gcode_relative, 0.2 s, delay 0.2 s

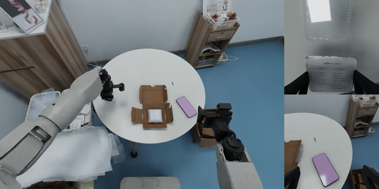R 450 -256 234, 93 -3 -36, -3 -100 0, 89. L 624 265 67, 1 -3 -100, -100 -8 0, 61. Base. Camera 165 60 834, 52 0 -85, -1 -100 0

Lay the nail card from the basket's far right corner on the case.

T2 G91 G1 X3.2 Y-25.0 Z-0.6 A-0.4 B0.0 C-0.7 S20.1
